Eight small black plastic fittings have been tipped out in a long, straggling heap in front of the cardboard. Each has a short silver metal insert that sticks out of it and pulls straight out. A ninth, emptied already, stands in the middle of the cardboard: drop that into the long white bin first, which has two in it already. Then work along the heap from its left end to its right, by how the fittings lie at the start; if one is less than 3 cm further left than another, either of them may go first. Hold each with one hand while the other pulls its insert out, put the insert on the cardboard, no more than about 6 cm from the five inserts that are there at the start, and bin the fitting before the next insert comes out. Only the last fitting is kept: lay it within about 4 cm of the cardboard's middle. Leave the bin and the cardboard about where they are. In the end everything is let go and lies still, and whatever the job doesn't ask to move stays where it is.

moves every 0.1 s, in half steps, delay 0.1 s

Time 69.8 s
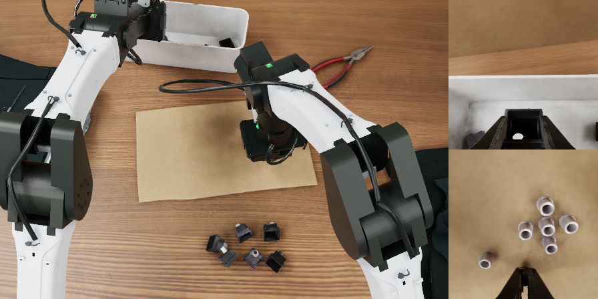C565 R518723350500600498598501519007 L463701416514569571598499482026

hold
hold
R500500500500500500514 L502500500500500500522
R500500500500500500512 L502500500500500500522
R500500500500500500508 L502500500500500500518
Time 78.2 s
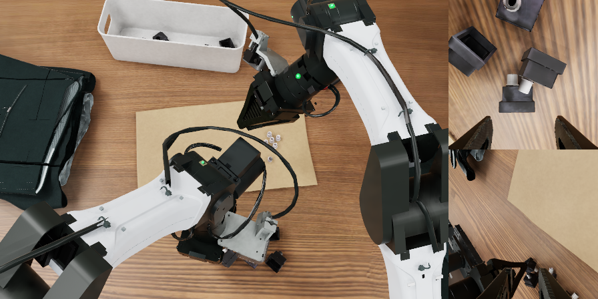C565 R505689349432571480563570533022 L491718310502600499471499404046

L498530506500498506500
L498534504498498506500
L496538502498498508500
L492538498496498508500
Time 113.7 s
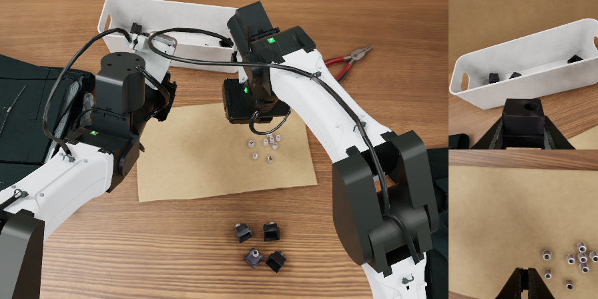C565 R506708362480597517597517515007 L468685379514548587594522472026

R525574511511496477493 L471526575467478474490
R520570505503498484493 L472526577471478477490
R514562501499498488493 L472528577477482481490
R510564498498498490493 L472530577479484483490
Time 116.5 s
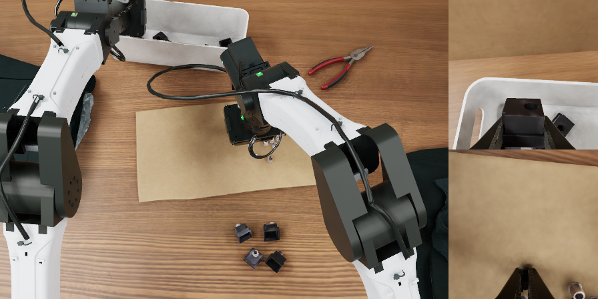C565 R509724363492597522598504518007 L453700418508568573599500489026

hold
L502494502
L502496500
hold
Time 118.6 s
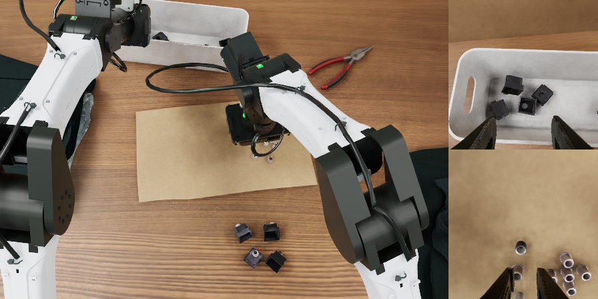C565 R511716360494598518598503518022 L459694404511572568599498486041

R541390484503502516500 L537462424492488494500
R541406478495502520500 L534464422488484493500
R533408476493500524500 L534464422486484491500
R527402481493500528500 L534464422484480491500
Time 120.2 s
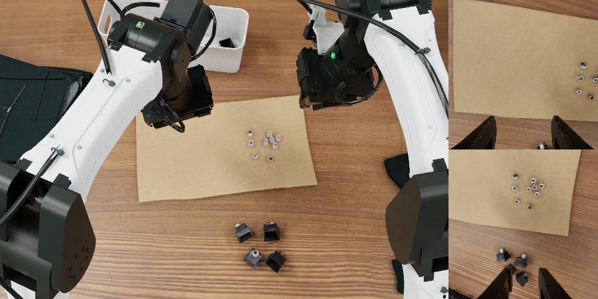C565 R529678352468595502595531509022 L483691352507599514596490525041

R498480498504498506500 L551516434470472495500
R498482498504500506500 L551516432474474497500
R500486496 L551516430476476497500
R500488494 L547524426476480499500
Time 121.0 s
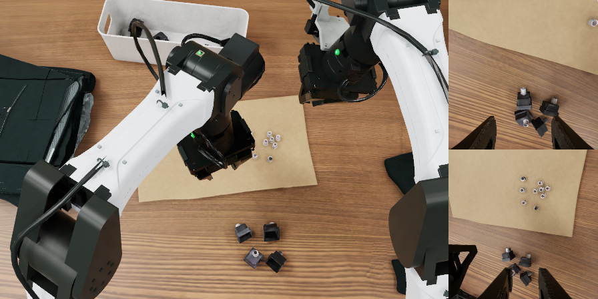C565 R529675352465594504593534510022 L497700329506599487591499542041

R502508496 L533526430492488500500
R502506498 L522508451498490498500
L516504463500492498500
L513504471502492498500
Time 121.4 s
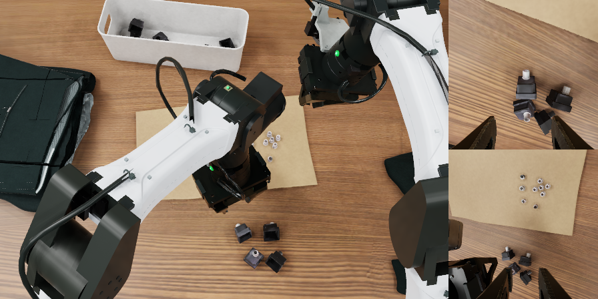C565 R529675351466594503594534509022 L501707320506598483590502544041

L509508472502494500500
L509508472
L507498480
L505496486
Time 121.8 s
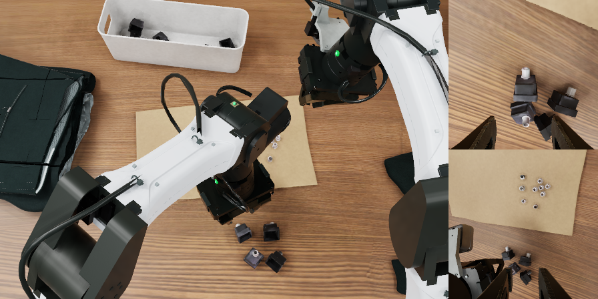C565 R529675351466594503594534509022 L502711318506598483589503545041

L503496488
L503498486
L503500486
L503500488
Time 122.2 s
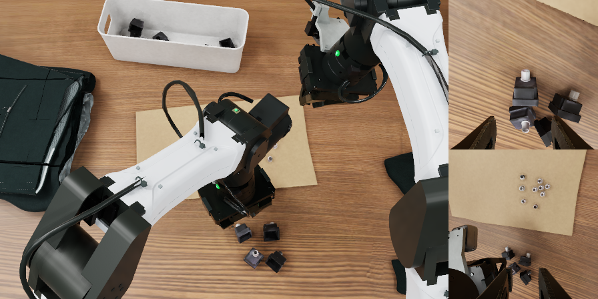C565 R529675351466594503594534509022 L503713317506598483589502546041

L501498488
L501492488
L502488490
L504488492
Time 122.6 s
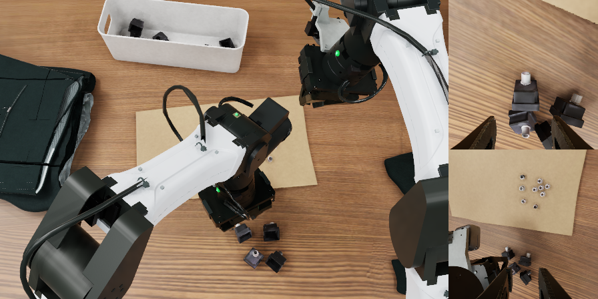C565 R529675351466594503594534509022 L503715316506598484589502546041

L504488492
L504488492
L502488492
L502488496
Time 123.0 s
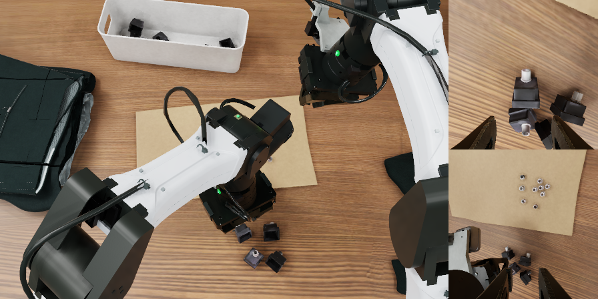C565 R529675351466594503594534509022 L503714315506598484589502546041

L500492500
hold
hold
hold
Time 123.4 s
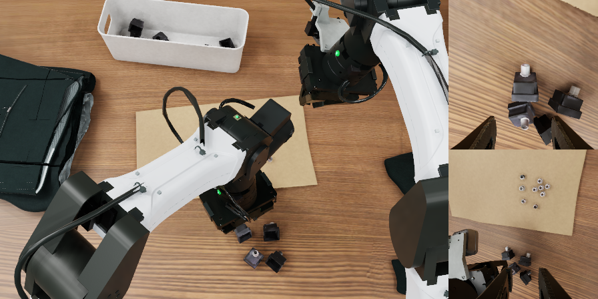C565 R529675351466594503594534509022 L503713315507599485588501547041

L502516498
L504530498
L502528496
L500532494
L498536494
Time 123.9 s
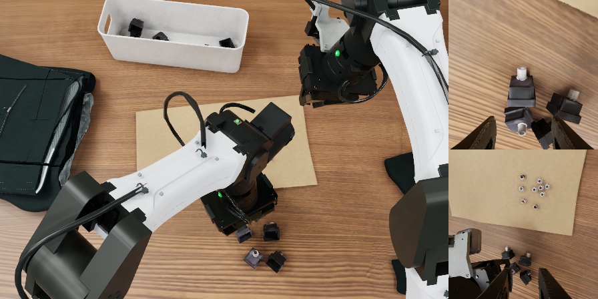C565 R529675351466594503594534509022 L504715315508599486588499547041

L498540492
L498540490494502504500
L498538490494502504500
L496540490494500504500
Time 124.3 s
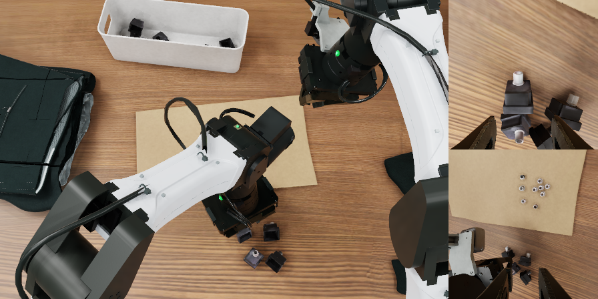C565 R529675351466594503594534509022 L505717315509599487588498547041

L493544488494500506500
L495546488492500506500
L496542490492500506500
L494538490492500506500
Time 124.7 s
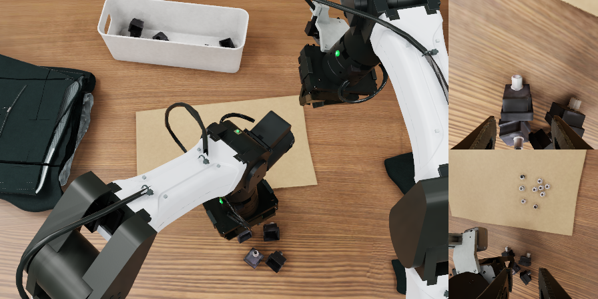C565 R529675351466594503594534509022 L505719315510599488588497547041

L492536490492500506500
L494534490492500506500
L494532492492502506500
L494532492492502506500
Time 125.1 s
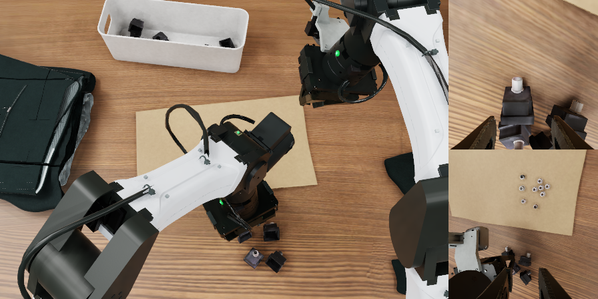C565 R529675351466594503594534509022 L505720315509599487588498547041

L496526494494502504500
L500512496
hold
hold
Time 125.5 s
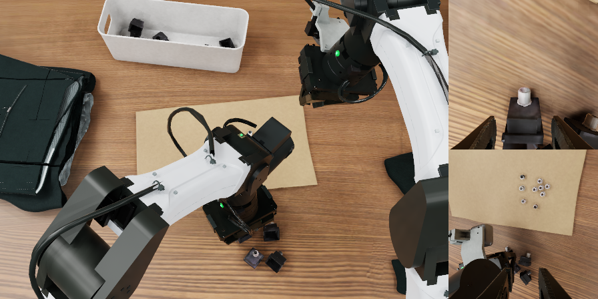C565 R529675351466594503594534509022 L504723314507599484588501547041

hold
L500502500500500500460
L500502500500500500460
L500500500500500500478
L498500500500500500478
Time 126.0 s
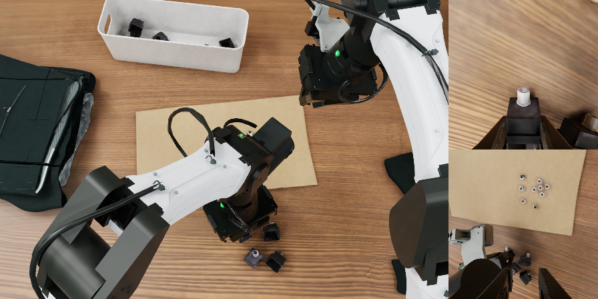C565 R529675351466594503594534509022 L504724314507599484588501547023

L498500500500500500478
L498484500
L498470502
L500456506
L505444512
L513436521510502494490
L513432525516502491490
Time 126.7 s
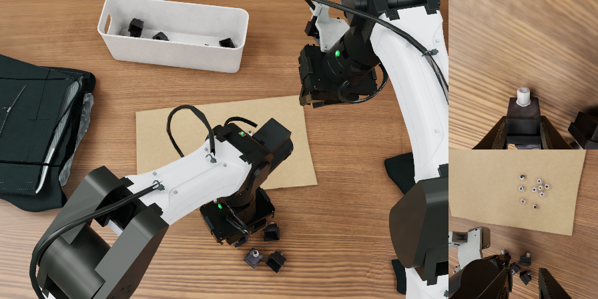C565 R529675351466594503594534509022 L502722312504598481589506546023

L511430530526508491490
L508426534534512492490
L502426536544518494490
L494434536550522500490
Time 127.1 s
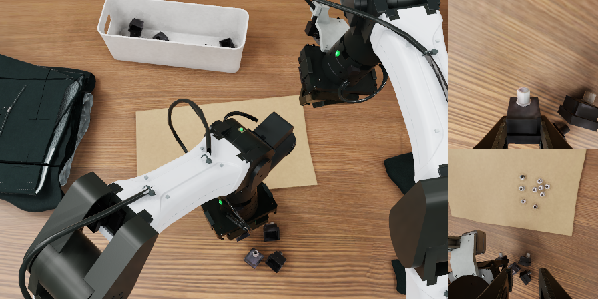C565 R529675351466594503594534509022 L503717314506599487590500543023

L482444533554524505490
L476448535556524509490
L472450537557524511490
L470448539557522513490
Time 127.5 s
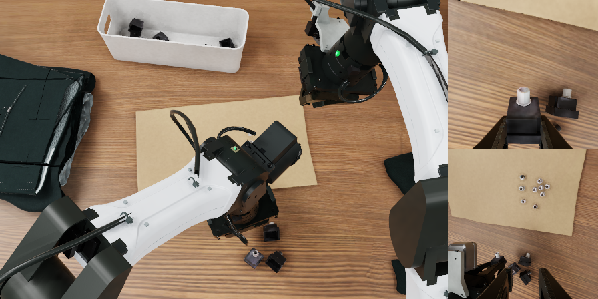C565 R529675351466594503594534509022 L503712317506599510595491529023

L470448541557522515490
L468448542557522517490
L468448542557522519490
L466448542557522521490
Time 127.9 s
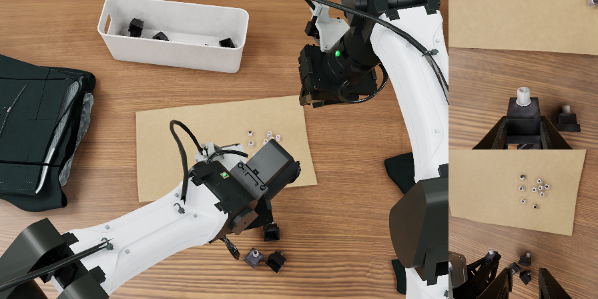C565 R529675351466594503594534509022 L501709321505594534598490514023

L466448542557520523490
L464448540557518525490
L464448540557516527490
L464446538557516529490
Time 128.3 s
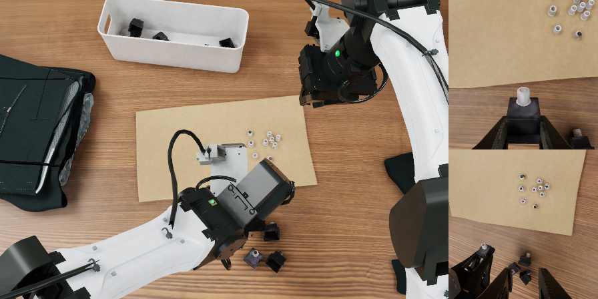C565 R529675351466594503594534509022 L499707327504581559600497498023

R484498499 L462446538556514531490
R470498497498500502500 L460446536556512533490
R446496497496500504500 L460448536554510536490
R422494498492502508500 L459450532554508538490
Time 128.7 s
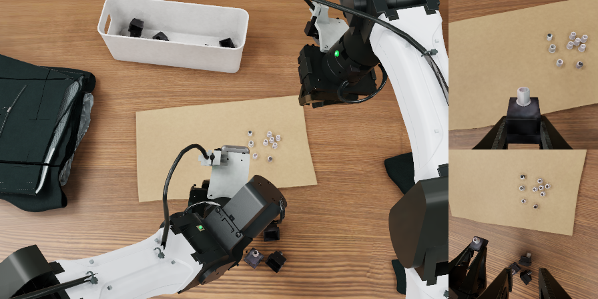C565 R528676351466594502594534509022 L497704332503565576599507490023

R406490500491504512500 L459452530552506540490
R400486503491506516500 L457456528550504542490
R400486501491508520500 L455466526546502546490
R398488499489508523500 L453482524542500550490
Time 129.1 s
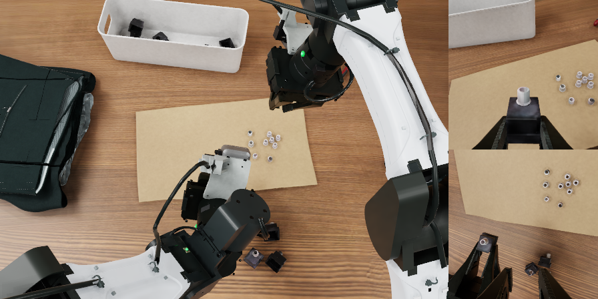C565 R516677351463593497593537508022 L495697337504540592597519488023

R400494497489508523500 L453494522536496552490
R404498496489508521500 L453496524532494551490
R426496497493506516500 L459498518520492543490
R434498501499506514500 L463500516512492537490
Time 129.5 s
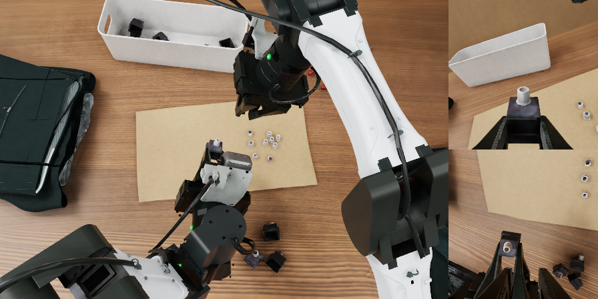C565 R503680349457590490590543502022 L491695341502516599592538492023

R444498503501504512500 L469494515509492526490
R450502496498504510500 L471492517509492518490
R453508490494502508500 L475494515507492514490
R461510490494502506500 L479496513507492512490
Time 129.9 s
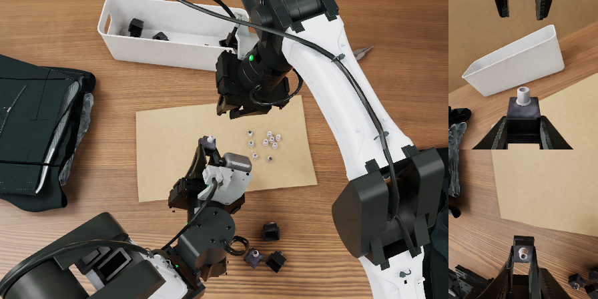C565 R497681350454588493589546501022 L489695343500511599588547495023

R468510491494502506500 L479494513504494508490
R470514491494502504500 L479494515502494506490
R472514491496500504500 L479490517502494502490
R470514491496500504500 L481488517
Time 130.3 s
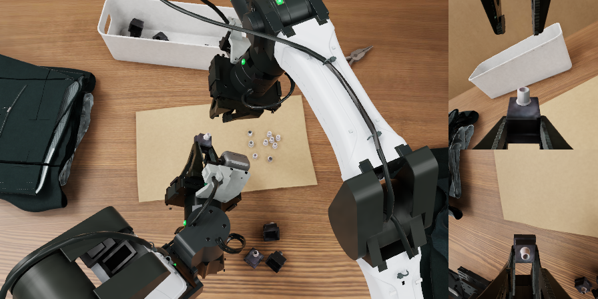C565 R495682350453588492588547500022 L488695344498510600586551497023

R471512489496500504500 L485488517
R476504491 L489488513
R480500491 L492488510
R482494495 L494488508
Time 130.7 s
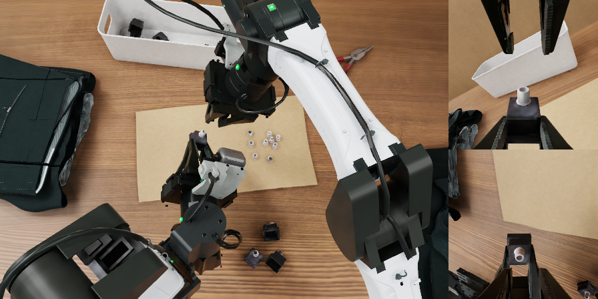C565 R493685349454588491589546500022 L486695345497510599586552498023

R482494495 L492488508
R482494495 L492488508
R482494495 L494488508
R484494495 L498488506
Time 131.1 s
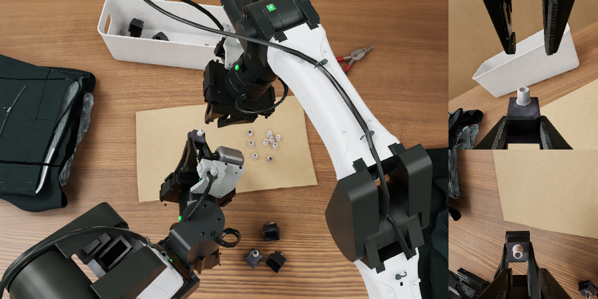C565 R493685349453588491588547500022 L485695345496510599586552498024

R488496497 L500488504
R494496498 L502488502
L502488502
L502488502
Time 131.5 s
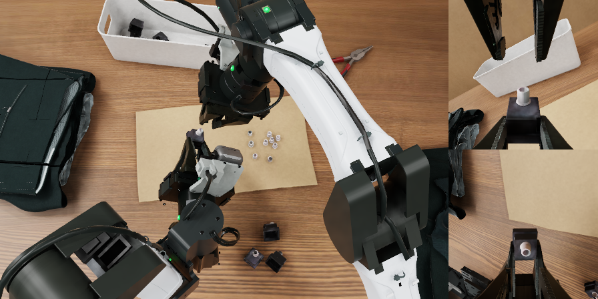C565 R491684348452587491588548499022 L485695346496510599586552498024

L502488502
L502488502
L502490502
L502492502
L502496502
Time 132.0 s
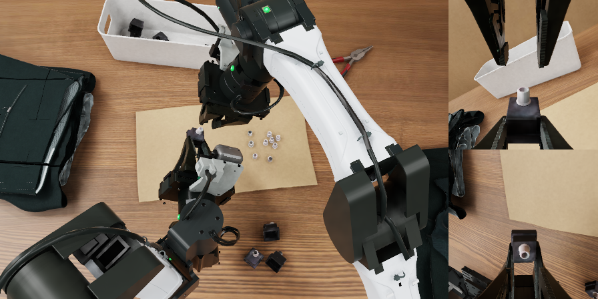C565 R491684348452587491588548499022 L485694346496509600586551499024

hold
hold
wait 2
R496506500
R490514500
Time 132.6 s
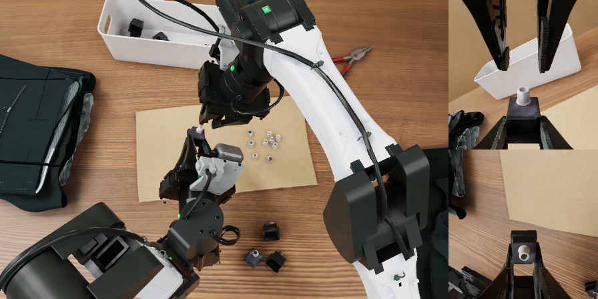C565 R491684349452587491587548499022 L485693346496509600586551499024

R492514498
R494516494
R494518494
R494522494
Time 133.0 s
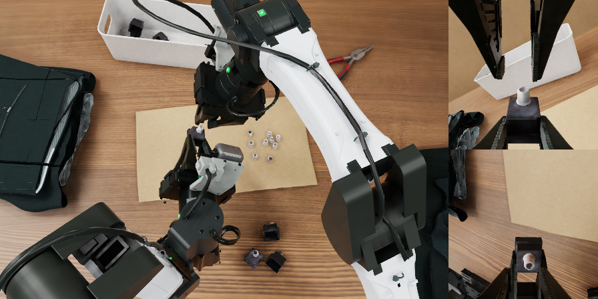C565 R489686349451587492587549501022 L485693346496509600586551499024

R494520492
R494516494
R498510494
R502506496
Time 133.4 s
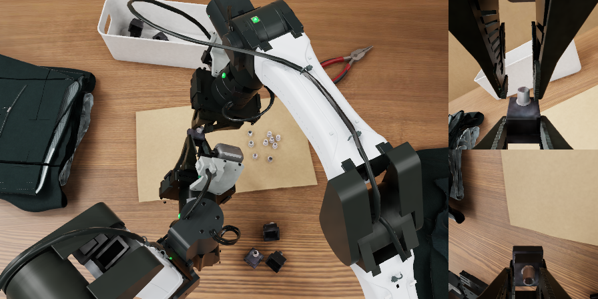C565 R488689349451587491587549500022 L485693346496509600586551499024

R504504496
R504502498
R504500498
hold
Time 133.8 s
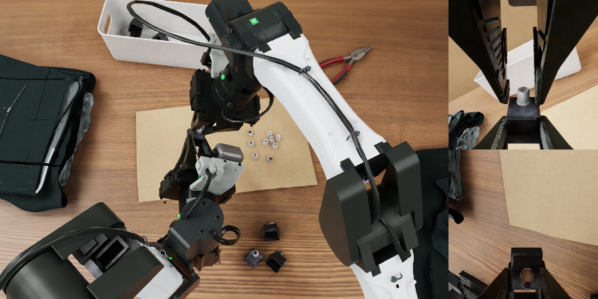C565 R488689348451587491587549500022 L485693346496509600586551499024

hold
hold
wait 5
R502496500500500500477
R502496500500500500477
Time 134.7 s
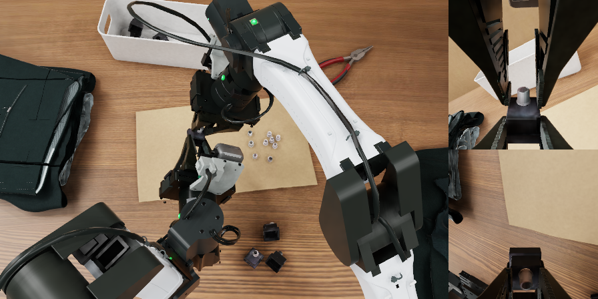C565 R488690348452587491588548499015 L485693346496509600586551499024

R500498500500500500493
R500498500500500502494
R500498500500500502493
hold
R502492500
R504488500
R508482502
R510472504
R514462505 L494498504
R514456507504498504493 L484496509
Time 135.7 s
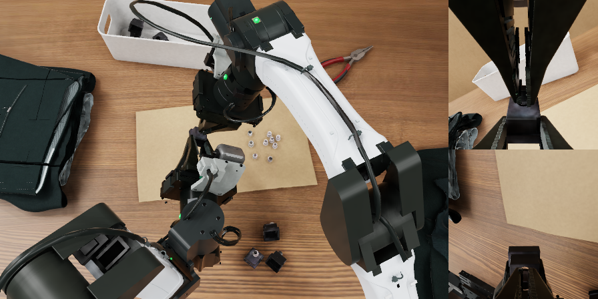C565 R490688347453588489588547497007 L486693346498509600586550498024

R525470515508496502493 L479494513498498500490
R541484524512496501493 L481492513
R563504527514494493493 L483486523496502496490
R579518520513492485493 L484484533492504494490
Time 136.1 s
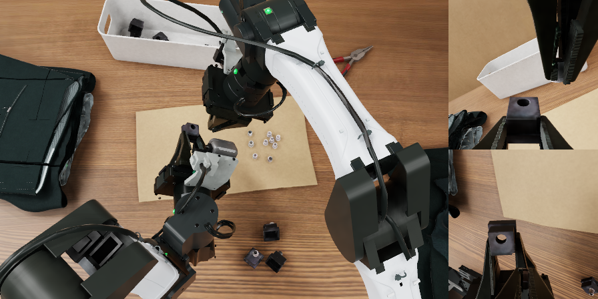C565 R494686348454588489589546498007 L482693348495510599586551499024

R583536516515488473493 L484480545491504488490
R583546516516484465493 L486472551493506480490
R581554516516482459493 L489474557489506476490
R583558516518482455493 L491476560485508475490
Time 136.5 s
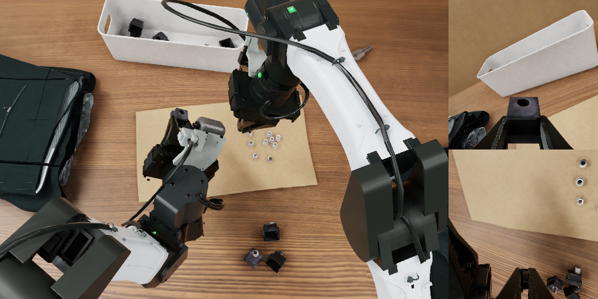C565 R507692349467594491594533504007 L477693357494520598587550495024

R583562516518482455493 L493472568481508469490
R583564514516484453493 L495470572476508465490
R577568514512486459493 L495468574472506461490
R571572515510488463493 L498468576472506457490
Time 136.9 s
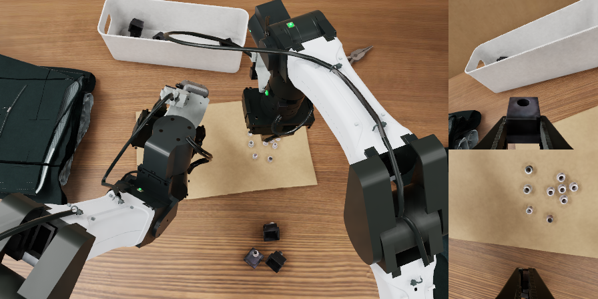C565 R516703350487599495598514513007 L473693368496538592591540487024

R557574511509490472493 L498468580472504455490
R546578508505492478493 L498474582470502455490
R532572505503494484493 L498494582468502459490
R524570505502496490493 L498518580464502464490
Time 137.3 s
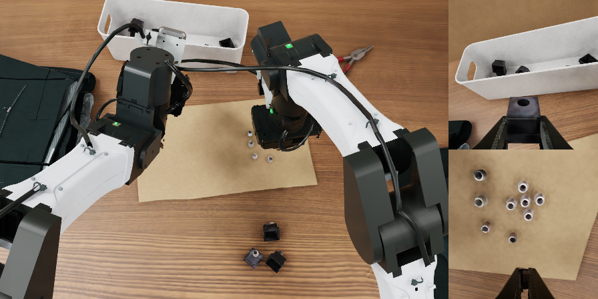C565 R522714351497600499598503517007 L470686382503553585597521484024

R520564503498498492493 L498528580467502470490
R518560499496498492493 L498524582473502473490
R516552499496498492493 L496524582481502479490
R516548495494498492493 L492528580485500483490
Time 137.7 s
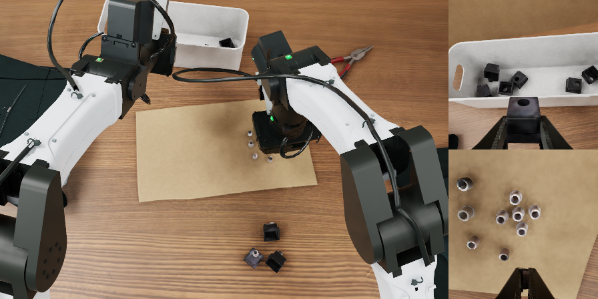C565 R522718351497600501598503518007 L467687396509564576598507483024

R516542495492498492493 L488538577487500487490
R514538497494498494493 L487544571490502490490
R514538499494498494493 L492540548492502494490
R514536499494498494493 L494544538494502496490
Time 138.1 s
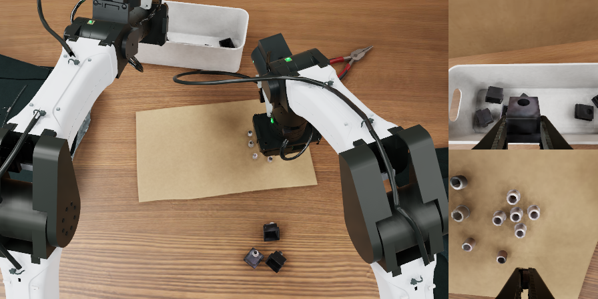C565 R523719351498600501598502518007 L464690408511567574599502484024

R512530499496500494493 L497544532494502496490
R508516502 L495548530494502498490
R504504504 L493552524492502498490
L493548516492502500490
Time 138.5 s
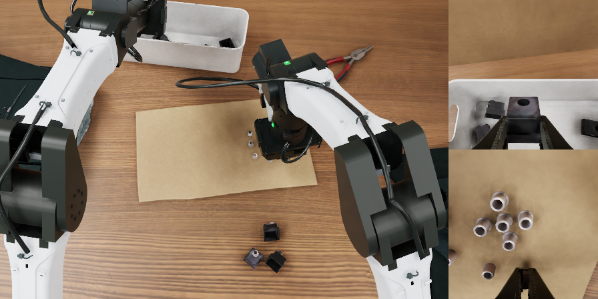C565 R524723351500600499598500519007 L464692413512566574599500483024

L494544510494502500490
L496542508
L498544508
L498548510
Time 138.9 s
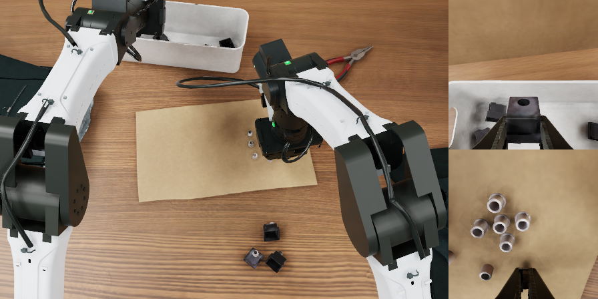C565 R524723351500600499598500518007 L463694415512567574599500484024

L496548508
L496542508
L496536506
L498530504
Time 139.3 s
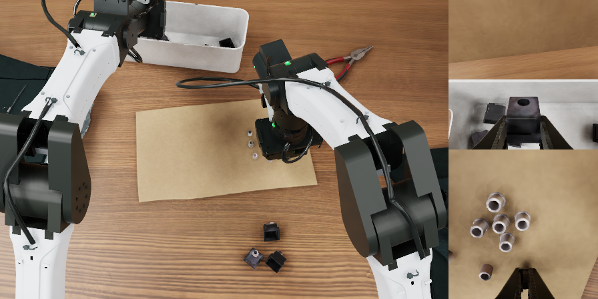C565 R524723351500600499598500518007 L463697415512567573599500483024

L498528504
L500528504
L500528504
L498526500
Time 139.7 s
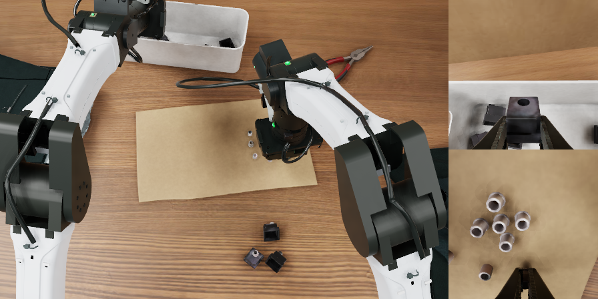C565 R524723351500600499598500518007 L463699416512567573599500483024

L498518500
L500506500
hold
hold
